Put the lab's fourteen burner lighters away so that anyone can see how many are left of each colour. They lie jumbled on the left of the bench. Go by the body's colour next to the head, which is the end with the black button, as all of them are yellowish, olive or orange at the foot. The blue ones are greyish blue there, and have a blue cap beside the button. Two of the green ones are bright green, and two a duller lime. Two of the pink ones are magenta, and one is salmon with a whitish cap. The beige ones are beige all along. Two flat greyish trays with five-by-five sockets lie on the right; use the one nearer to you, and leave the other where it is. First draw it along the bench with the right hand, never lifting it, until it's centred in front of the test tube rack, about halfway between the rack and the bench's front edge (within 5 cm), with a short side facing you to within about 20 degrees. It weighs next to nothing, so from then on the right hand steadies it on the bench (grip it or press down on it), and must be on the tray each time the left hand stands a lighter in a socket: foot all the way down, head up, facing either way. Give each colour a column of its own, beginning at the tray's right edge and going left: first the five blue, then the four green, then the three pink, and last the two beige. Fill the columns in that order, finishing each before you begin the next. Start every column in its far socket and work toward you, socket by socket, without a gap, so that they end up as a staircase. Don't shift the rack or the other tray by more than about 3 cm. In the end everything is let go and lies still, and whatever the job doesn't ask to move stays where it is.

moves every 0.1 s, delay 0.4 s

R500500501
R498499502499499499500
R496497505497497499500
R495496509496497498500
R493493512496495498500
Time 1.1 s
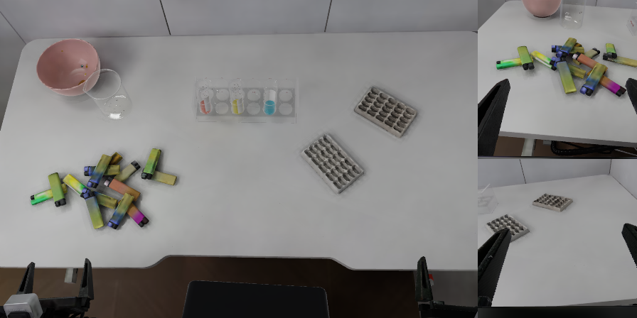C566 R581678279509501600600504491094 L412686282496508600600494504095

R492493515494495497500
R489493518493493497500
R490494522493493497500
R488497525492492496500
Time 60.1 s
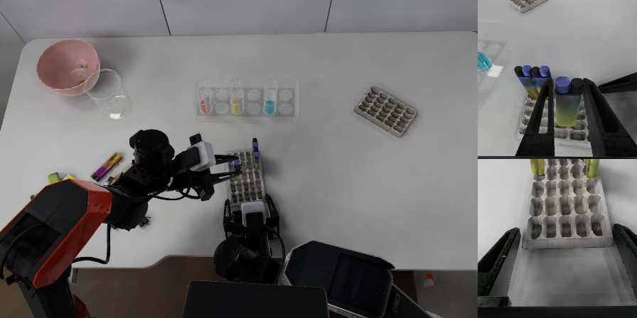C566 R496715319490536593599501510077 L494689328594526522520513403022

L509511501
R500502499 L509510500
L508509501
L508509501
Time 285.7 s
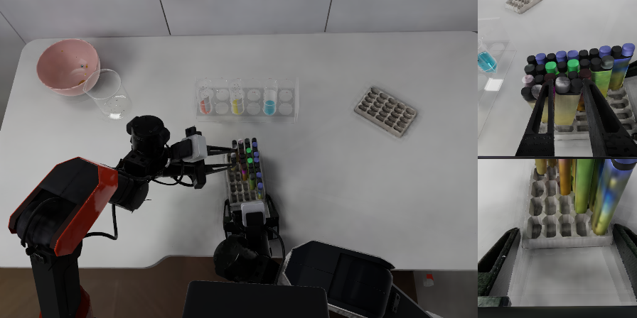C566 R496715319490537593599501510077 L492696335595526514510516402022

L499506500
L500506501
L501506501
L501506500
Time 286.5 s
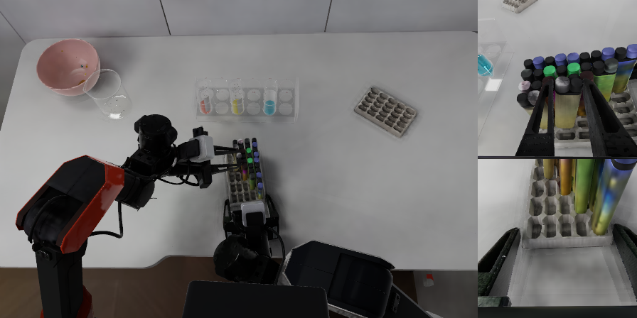C566 R496715319490537593599501510077 L493696335596526514509517402022

L496507504491500497490
L496507503492500498490
L496507503495500498490
L496505503495500498490
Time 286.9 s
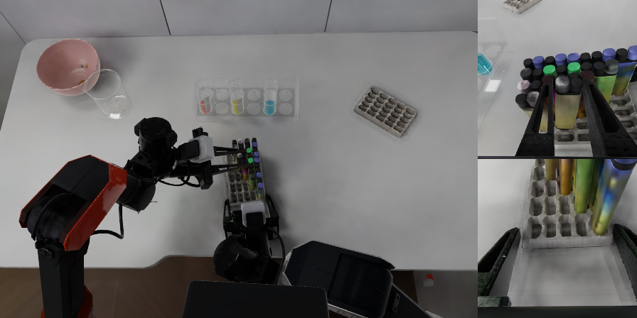C566 R496715319490537593599501510077 L493697335596523514511512401022

L497505502496501499490
L498504500
L498504499
L499503499
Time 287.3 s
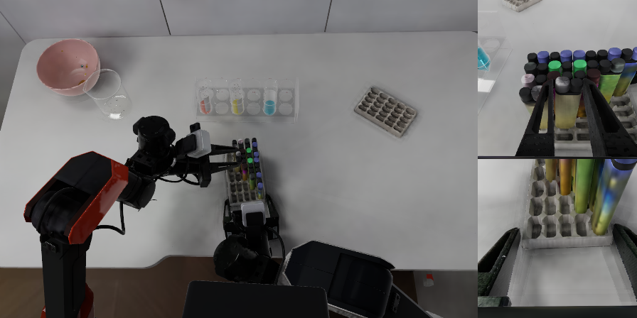C566 R496715319490537593599501510077 L493698336597521513512506401022

L499503499
L499503499
L499502499
L499502499
hold
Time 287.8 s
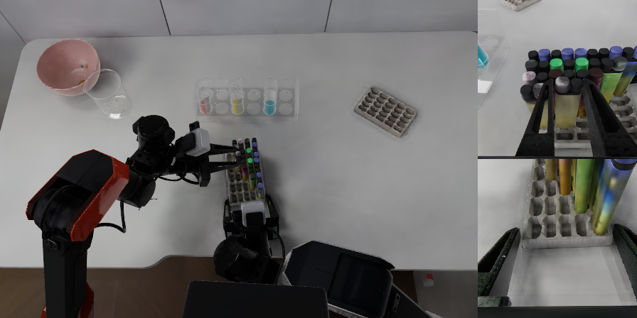C566 R496715319490537593599501510077 L492698336597520512511505401022

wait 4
L499501500500500500514
hold
hold
L501495503502499499492
L501495503502499499491
L501496502502500499494
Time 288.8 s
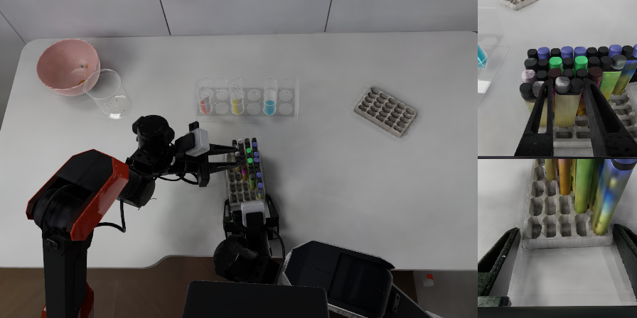C566 R496715319490537593599501510077 L492700336597522510510502401034

L501497501
hold
hold
L497497500
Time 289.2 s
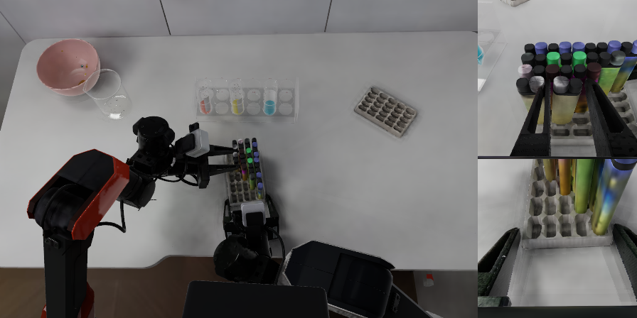C566 R496715319490537593599501510077 L492699336597521511510503401026

L494496499
L487493499
L482489498
R501501500500500499518 L474483497
R501501500500500499518 L469478497
R501496499501501501513 L465473498502498500514
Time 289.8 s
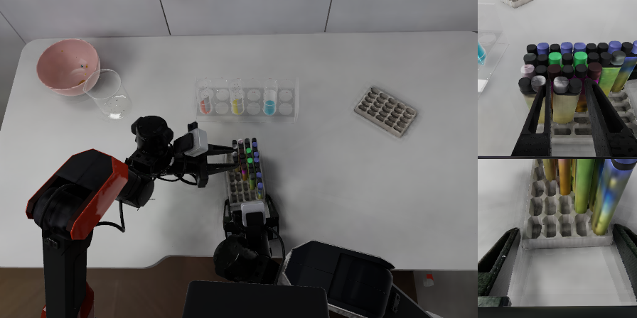C566 R496715319490537593599501510077 L490699336597521510510503401026

R500493498 L465471498502498500514
R501493498 L472475498502498499509
R501488495 L474472499502498499512
R500484492501501503500 L475472498501499500511
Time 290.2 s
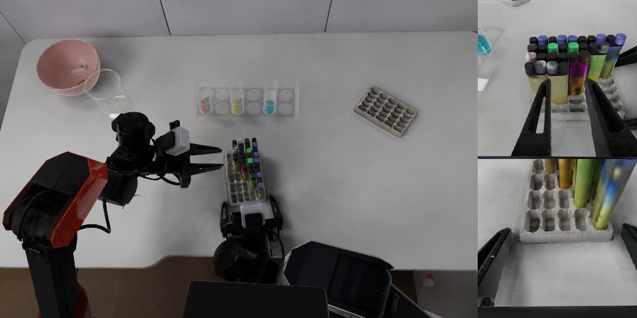C566 R496716318490538592599499511093 L479693334597522510509502400035

R499482493502501503500 L478472500502499500506
R501473494503501504500 L482472500
R503464494503501506500 L485473499
R503464497504501508500 L490482500
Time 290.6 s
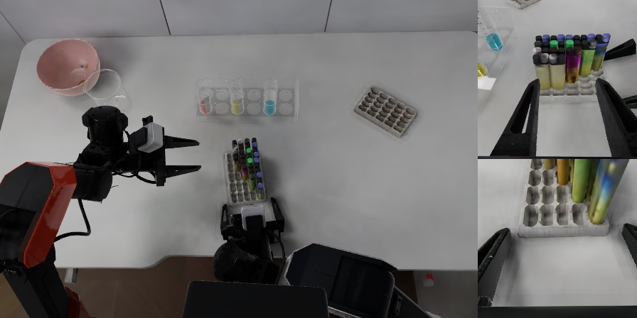C566 R497716316491540591599497511094 L471686333597522510510501400050

R500468501505502509500 L495490501
R501475503504502508500 L498497500
R500476504504502508500
R500474504504502508500 L500498499
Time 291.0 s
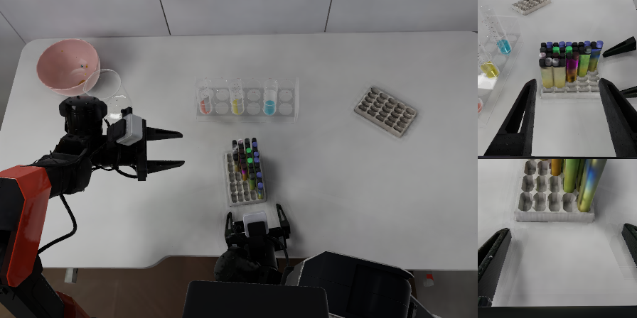C566 R500711312491541591599494513094 L465678333597521511511503401050

R500475504504502508500
R499477504504502508500
R497480505504502508500
R496481505503502508500
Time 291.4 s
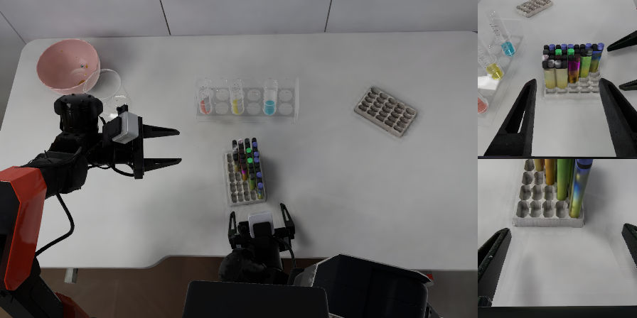C566 R502709312491541591599493513094 L465677333597521511511503401050

R496481505503502508500
R495481505504502508500
R495481505504502508500
R497486504503502506500
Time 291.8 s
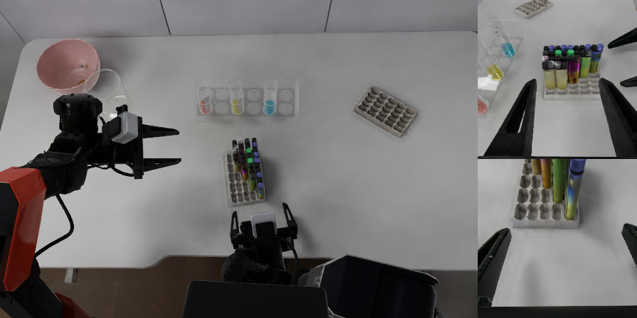C566 R502708311491541591599493513094 L465677333597521511511503401050

R498491503502501504500
R499495502
R500498501
hold
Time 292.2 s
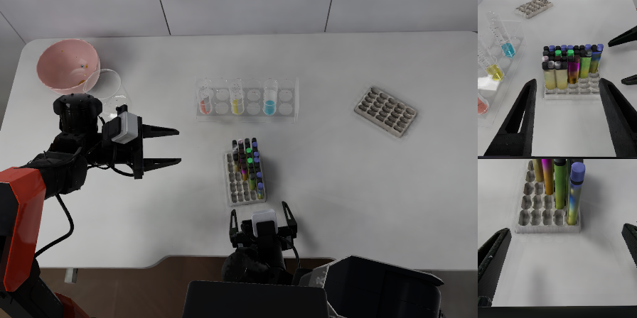C566 R502705312490539592599497512094 L465677333597521511511504401050

hold
hold
hold
hold
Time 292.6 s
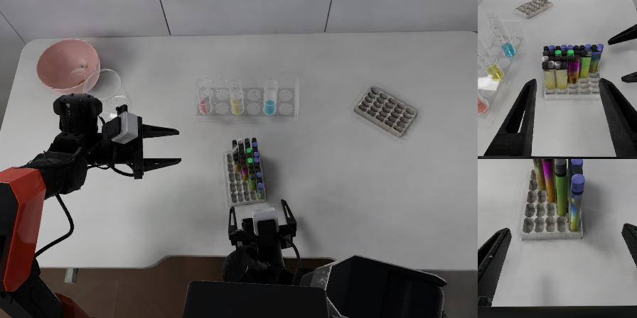C566 R501704312489538592599499512094 L465677333597521511511504401050

hold
hold
hold
hold
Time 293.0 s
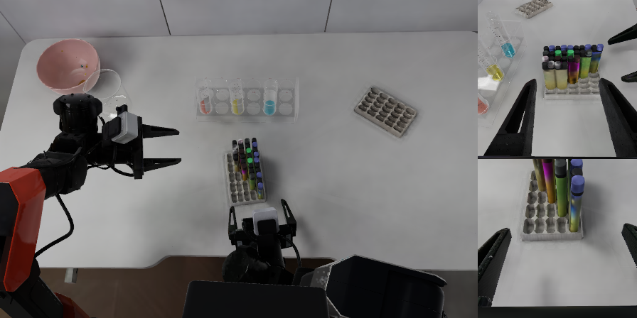C566 R501703312489538592599500512094 L465677333597521511511504401050

hold
hold
hold
hold
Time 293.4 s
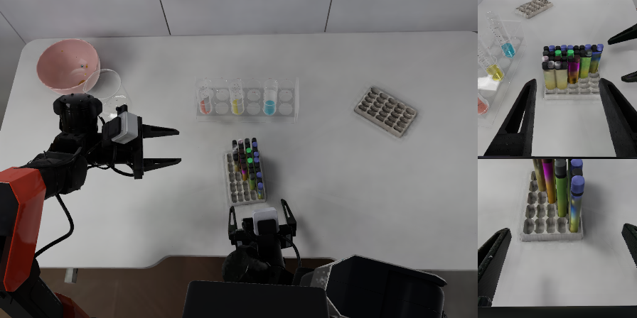C566 R501703312489538592599500512094 L465677333597521511511504401050

done
